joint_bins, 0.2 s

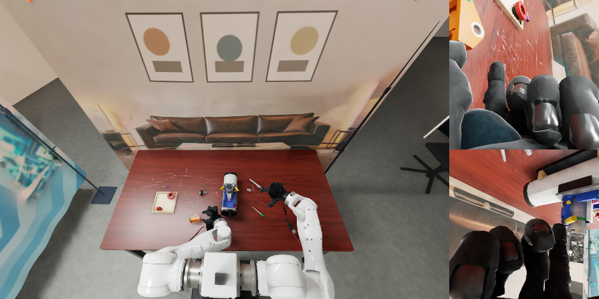R joints -96 -51 103 -111 -42 -41 29, 410 -247 246, -14 40 -91, -94 -33 0, 72, tips -76 -109 163, -51 -199 171, -30 -151 102, -14 -149 95, -2 -130 70. L joints 77 -73 -22 -97 137 -8 -86, 355 149 79, 1 83 -55, 100 -1 -1, 32, tips -28 134 202, -12 166 191, -1 133 118, 2 131 100, 14 126 83. Camera -71 -30 1282, 63 4 -77, 4 -100 -2

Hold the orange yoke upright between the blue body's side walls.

128 128 128 128 128 128 128 197 128 128 128 128 128 128 128 128 128 128 128 128 128 128 128 140 120 116 135 146 122 137 86 128 128 128 128 128 128 128 128 128 128 128 128 128 128 128
